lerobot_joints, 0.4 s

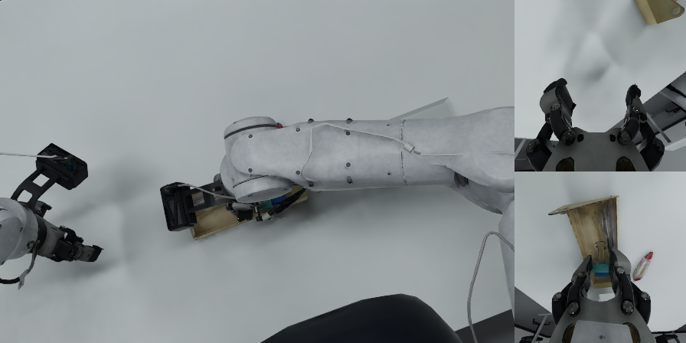R joints -4 -72 -16 -82 -16 -13 61, 404 -9 55, 2 17 -98, 99 -13 0, 30. L joints 8 -35 -1 -89 2 -18 -68, 422 248 127, -3 -25 -97, -76 -63 18, 95. Camera 196 28 1259, 19 -7 -98, -35 -94 0
{"right_j1.pos": -4.4, "right_j2.pos": -71.9, "right_j3.pos": -15.6, "right_j4.pos": -81.6, "right_j5.pos": -15.6, "right_j6.pos": -13.3, "right_j7.pos": 61.1, "right_grip.pos": 25, "left_j1.pos": 8.3, "left_j2.pos": -35.4, "left_j3.pos": -1.0, "left_j4.pos": -89.2, "left_j5.pos": 1.9, "left_j6.pos": -17.8, "left_j7.pos": -68.3, "left_grip.pos": 79}

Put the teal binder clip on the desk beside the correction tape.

{"right_j1.pos": -5.4, "right_j2.pos": -72.4, "right_j3.pos": -15.8, "right_j4.pos": -80.4, "right_j5.pos": -16.5, "right_j6.pos": -13.4, "right_j7.pos": 60.3, "right_grip.pos": 25, "left_j1.pos": 8.3, "left_j2.pos": -35.4, "left_j3.pos": -1.0, "left_j4.pos": -89.2, "left_j5.pos": 1.9, "left_j6.pos": -17.8, "left_j7.pos": -68.3, "left_grip.pos": 80}
